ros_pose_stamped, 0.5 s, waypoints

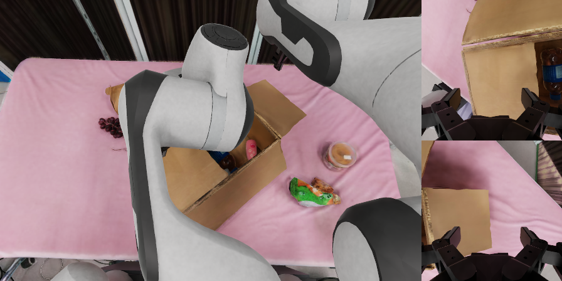R 630 -229 278, 5 -5 -100, 65 -76 7, 85. L 371 58 263, -16 28 -95, 49 -81 -33, 85. Camera 161 -19 855, 36 0 -93, 2 -100 1
right_pose: {position: {x: 0.6298, y: -0.2290, z: 0.2777}, orientation: {x: 0.937, y: 0.348, z: 0.013, w: 0.032}}
right_gripper: {position: 0.0850}
left_pose: {position: {x: 0.3712, y: 0.0580, z: 0.2626}, orientation: {x: -0.950, y: -0.265, z: 0.042, w: 0.160}}
left_gripper: {position: 0.0850}

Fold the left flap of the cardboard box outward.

right_pose: {position: {x: 0.6389, y: -0.2445, z: 0.2795}, orientation: {x: 0.937, y: 0.348, z: -0.001, w: 0.001}}
left_pose: {position: {x: 0.3913, y: 0.0199, z: 0.2406}, orientation: {x: -0.925, y: -0.323, z: 0.067, w: 0.187}}
